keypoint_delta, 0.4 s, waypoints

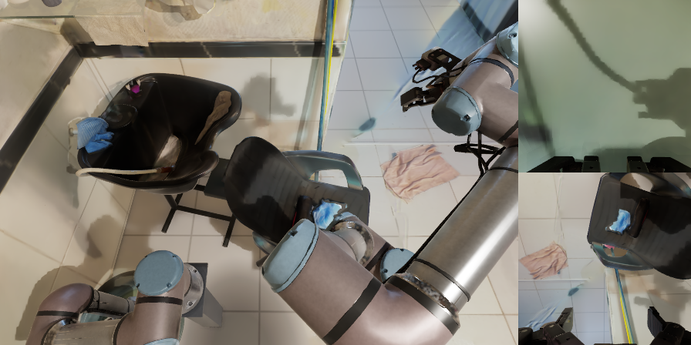R 411 571 558, -1 90 45, -100 -2 2, 88. L -667 1645 127, -2 96 28, -100 0 -6, 23. Camera 1689, -2 84 54, 100 2 0

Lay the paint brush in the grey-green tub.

L500515500472501498530500502
